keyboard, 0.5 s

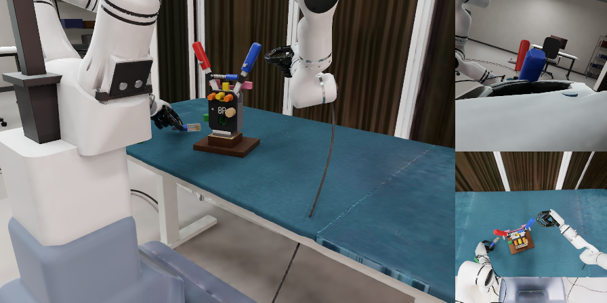R 102 92 995, -87 -14 48, 50 -27 82, 0, tips -6 103 108, -25 106 143, -24 69 86, -40 74 73, -55 78 62. L -160 350 1173, 72 69 8, -12 1 99, 18, tips -13 97 117, 3 116 149, 10 72 83, 28 75 80, 45 79 71. Camera 377, 0 35 94, 100 0 0

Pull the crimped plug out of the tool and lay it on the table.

L> f12 l1 x18
